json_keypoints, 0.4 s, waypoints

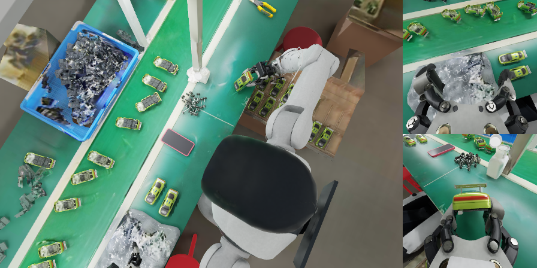R 207 -504 78, 67 67 -31, 71 -71 0, 58. L 329 467 209, 77 -24 -59, -27 -96 3, 120. Camera 196 13 1253, 7 -14 -99, -89 -46 0
{"right": {"points": [125.9, -584.4, 115.7, 178.9, -476.1, 78.2, 234.2, -531.5, 78.1]}, "left": {"points": [236.6, 495.2, 280.4, 310.2, 399.4, 211.6, 348.0, 534.3, 207.1]}}

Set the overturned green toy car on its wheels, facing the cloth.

{"right": {"points": [152.4, -612.2, 132.4, 175.4, -508.3, 66.2, 236.5, -546.5, 66.7]}, "left": {"points": [236.6, 495.3, 280.6, 310.2, 399.5, 211.8, 348.0, 534.4, 207.2]}}
